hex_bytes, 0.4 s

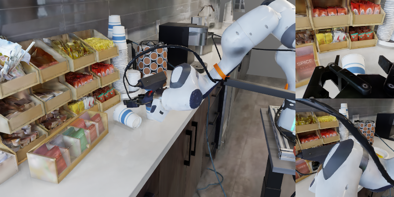R -71 465 1111, -71 28 64, 67 0 74, 88. Camera 598, 0 38 92, 100 0 0

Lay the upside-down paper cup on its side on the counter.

done
